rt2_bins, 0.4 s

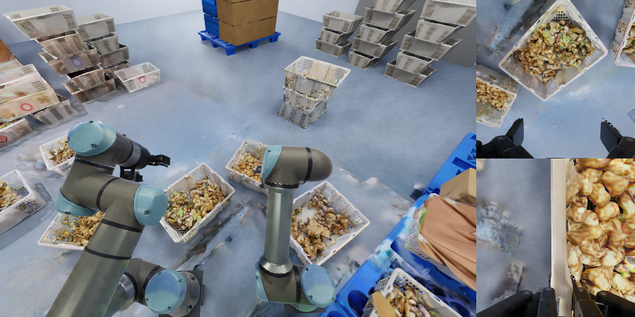R 594 -187 140, 0 0 -100, 86 -51 0, 16. L 376 313 703, 45 2 -89, 1 100 2, 88. Camera -41 8 1238, 63 -1 -78, -3 -100 -1

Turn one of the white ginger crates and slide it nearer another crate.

0 129 127 131 128 128 128 255 128 128 128 128 128 128 0
